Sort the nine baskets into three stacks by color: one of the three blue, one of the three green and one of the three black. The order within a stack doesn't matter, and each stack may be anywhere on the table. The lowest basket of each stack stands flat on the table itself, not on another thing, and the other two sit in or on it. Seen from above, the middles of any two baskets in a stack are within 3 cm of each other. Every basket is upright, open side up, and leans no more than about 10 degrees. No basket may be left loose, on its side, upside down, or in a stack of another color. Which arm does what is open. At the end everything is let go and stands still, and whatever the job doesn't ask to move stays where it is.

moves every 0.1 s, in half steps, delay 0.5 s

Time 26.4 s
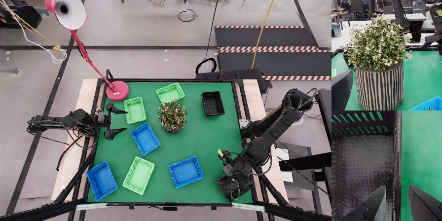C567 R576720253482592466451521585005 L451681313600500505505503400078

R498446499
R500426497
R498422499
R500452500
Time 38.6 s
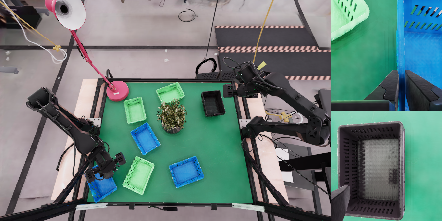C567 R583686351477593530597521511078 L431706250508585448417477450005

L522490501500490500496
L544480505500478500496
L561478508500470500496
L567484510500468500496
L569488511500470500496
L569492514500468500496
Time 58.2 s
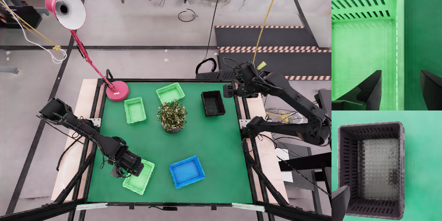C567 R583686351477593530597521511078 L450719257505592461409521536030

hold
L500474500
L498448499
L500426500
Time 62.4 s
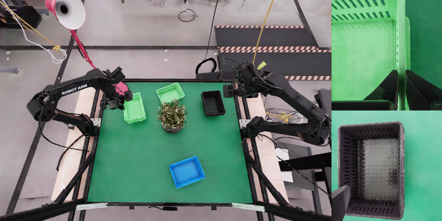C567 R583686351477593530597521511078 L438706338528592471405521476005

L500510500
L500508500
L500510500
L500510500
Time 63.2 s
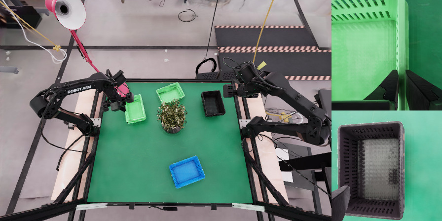C567 R583686351477593530597521511078 L438713339528592471405521476005

hold
hold
L500500500500498500516
L500500500499498502516
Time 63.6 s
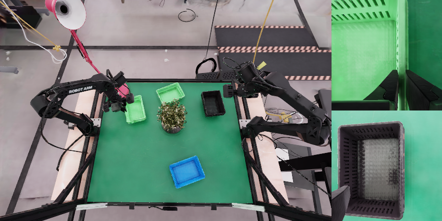C567 R583686351477593530597521511078 L438714339528592471405521476005

L500498500500500500513
hold
hold
hold
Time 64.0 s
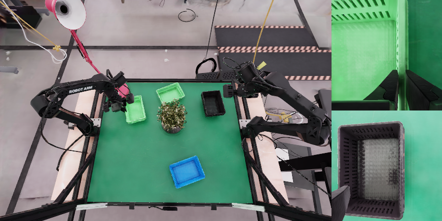C567 R583686351477593530597521511078 L438715339528592471405521476007

hold
L494480508
L488458513
L508454526498498499511
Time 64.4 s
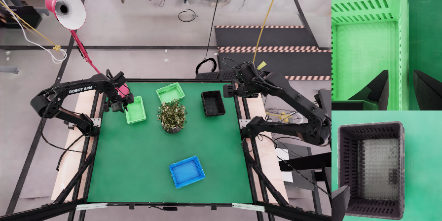C567 R583686351477593530597521511078 L438714339528592472405521475020

L531464535497498500511
L551476542497496498507
L553484539495496496500
L556490539495496496500
L557492537494496498500
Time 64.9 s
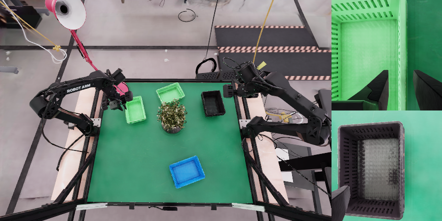C567 R583686351477593530597521511078 L437708341528592471405521475024

L558494535494496498500
L558496535495496496500
L558500535495496496500
L560500534495496496500
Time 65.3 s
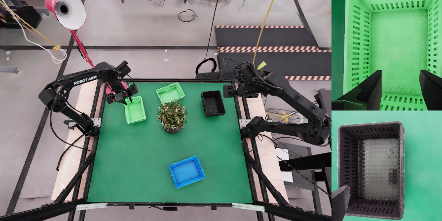C567 R583686351477593530597521511078 L449705351530590469407522472030

L561502532495496496500
L561502532494496498500
L559504531494496498500
L551506525495496496500
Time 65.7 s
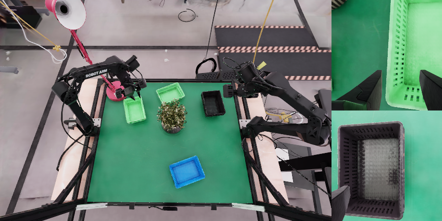C567 R583686351477593530597521511078 L460705358533588466408522469030

L539506518
L533504512497498498500
L529504511
L524506508497498498500
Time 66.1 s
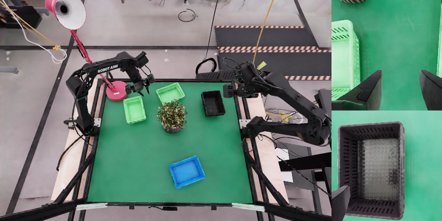C567 R583686351477593530597521511078 L471705363535587464409522466030

L520506507
L515504506
L514502505
L510502503
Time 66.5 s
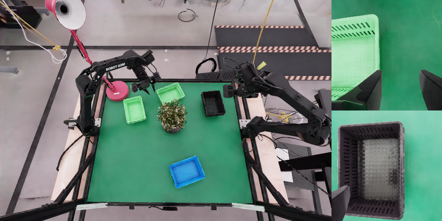C567 R583686351477593530597521511078 L479707366537585463410523463030

L512504501498498499500
L509504502
L509504502
L509502502
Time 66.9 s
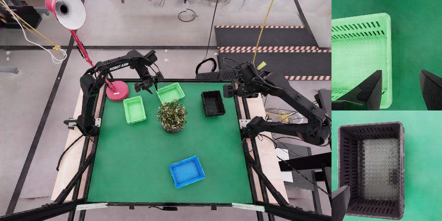C567 R583686351477593530597521511078 L481708367537585462410523463030

L506502502
hold
hold
hold
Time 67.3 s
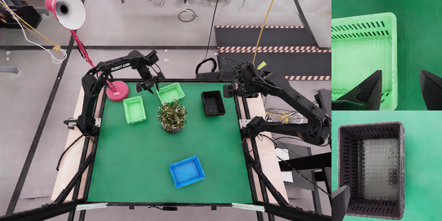C567 R583686351477593530597521511078 L483709367538584462410523462030

L508518493
L517536487
L519544481
L517540483
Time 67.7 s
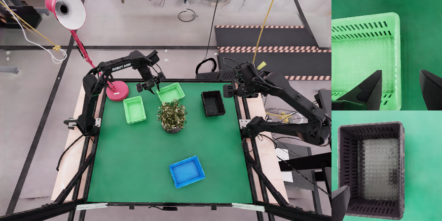C567 R583686351477593530597521511078 L483709367538584462410523462030

L514530488
L510524490
L504514495500500500470
L501506498499500502470
L500500500500500500482
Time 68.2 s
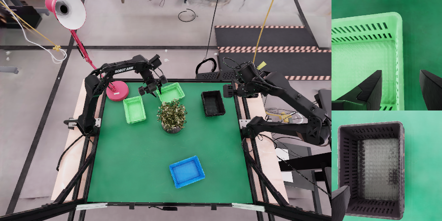C567 R583686351477593530597521511078 L487717364538584462410523462030

hold
hold
hold
L500474500
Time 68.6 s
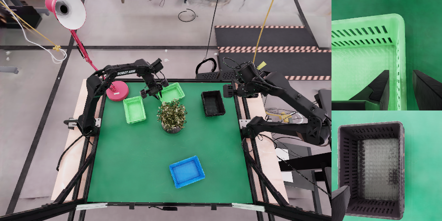C567 R583686351477593530597521511078 L488720363538584462410523462005

L500446500
L500426500
L498422499
L500452500
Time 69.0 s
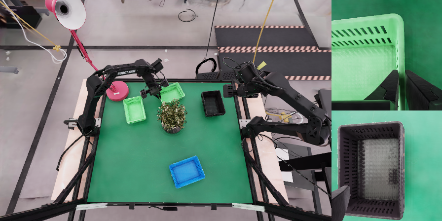C567 R583686351477593530597521511078 L488719363538584462410523462005

L500482500
hold
hold
hold
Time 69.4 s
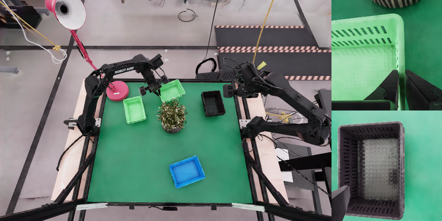C567 R583686351477593530597521511078 L488706363538584462410523462005

hold
L492486507500486500496
L483470513500472500496
L474466498498462499496
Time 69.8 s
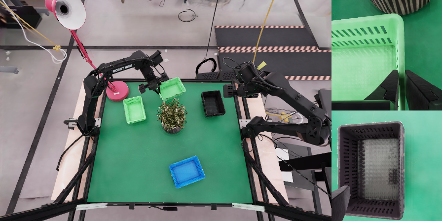C567 R583686351477593530597521511078 L488705363538584462411523461005

L466472482498460499496
L465482470500460500496
L466488465499458502496
L467494461499458502496
L468496459500460500496
L469498457500460500496
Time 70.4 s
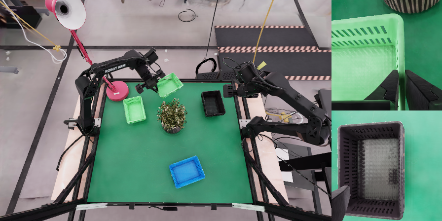C567 R583686351477593530597521511078 L483699362547584473424523440005

L471498459498460499496
L468500459500458500496
L469500457500458500496
L469502457500460500496
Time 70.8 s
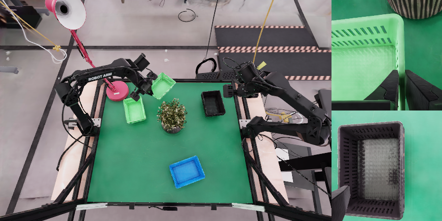C567 R583686351477593530597521511078 L477697355551585485441522423005

L471500459500460500496
L469500457499458502496
L469500457500458500496
L468504459500460500496
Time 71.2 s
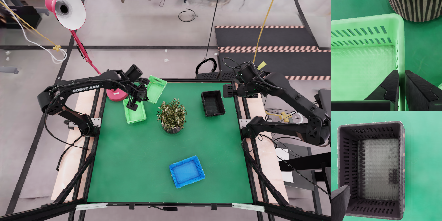C567 R583686351477593530597521511078 L471697346553585503468523408005

L469506457498460499496
L468508456497458500496
L466508452500460500496
L473524465500474500496
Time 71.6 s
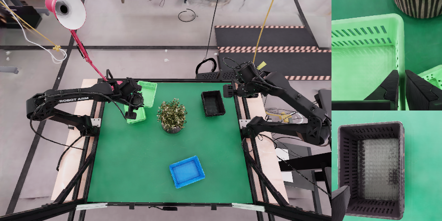C567 R583686351477593530597521511078 L465697337550585517495523403005

L484536478500488500496
L489536487
L496528492
L498526499
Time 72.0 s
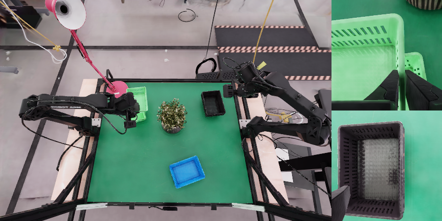C567 R583686351477593530597521511078 L459699328543585530521523405005

L499522502
L499518502
L500512500
L500510500
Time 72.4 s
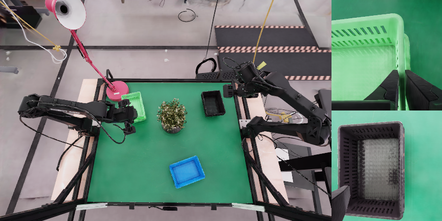C567 R583686351477593530597521511078 L457705326542585531524522406005

L500510500
L500512500
L498512499
L500510500
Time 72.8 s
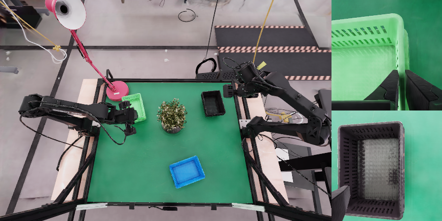C567 R583686351477593530597521511078 L457708326542585531524523406005

L500506500
hold
hold
hold
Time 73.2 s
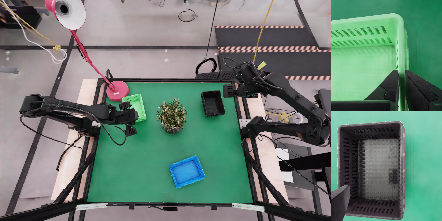C567 R583686351477593530597521511078 L457710326542585531524523406005

hold
L500500500500500500516
L500500500500500500516
L500500500500498500513
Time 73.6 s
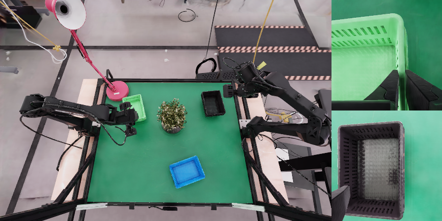C567 R583686351477593530597521511078 L457711326542585531524523406005

hold
hold
hold
hold
L492482494
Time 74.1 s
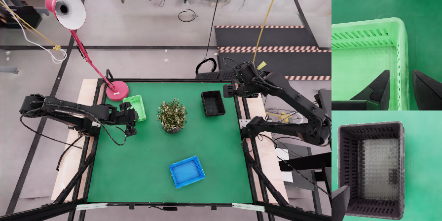C567 R583686351477593530597521511078 L457711326542585531524523406019

L482464487
L475452484496500499540
L471448486490500497540
L470446490485500497540
L469448492484500495527
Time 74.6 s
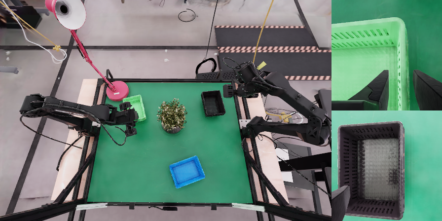C567 R583686351477593530597521511078 L457710326542585531524523406019

L468448494484500495515
L466448495484500495505
L468454496484500495500
L471458499485500497500
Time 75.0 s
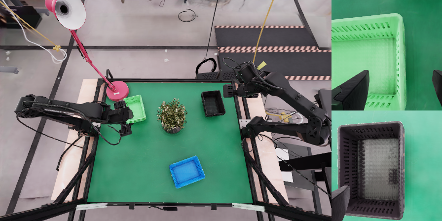C567 R583686351477593530597521511078 L451698323543586525525516404068

L480476500491500498500
L487488501494502498500
L492496501496502499500
L493498500
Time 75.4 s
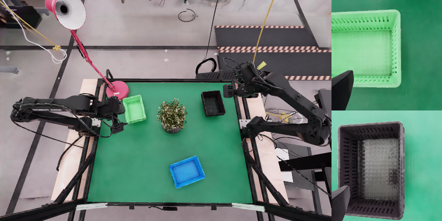C567 R583686351477593530597521511078 L444688322546587516526504403077

hold
hold
hold
hold
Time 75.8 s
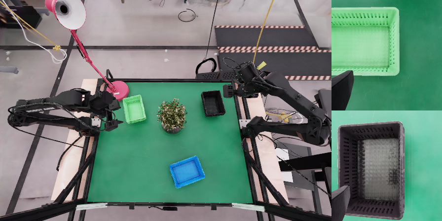C567 R583686351477593530597521511078 L442686322547587512525500403077

hold
hold
hold
hold
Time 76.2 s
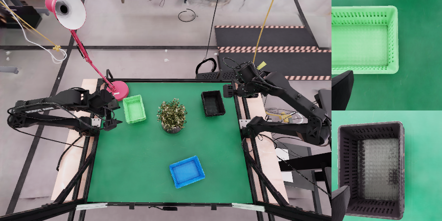C567 R583686351477593530597521511078 L442686322547587511525499403077

hold
hold
hold
hold
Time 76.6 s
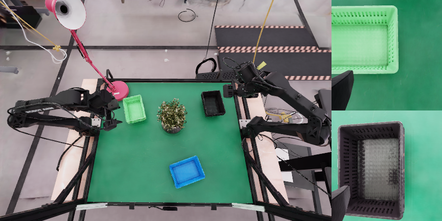C567 R583686351477593530597521511078 L442686322547587511525499403077

hold
hold
hold
hold
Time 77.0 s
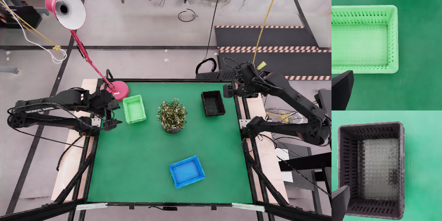C567 R583686351477593530597521511078 L442686322547587511525499403077

done
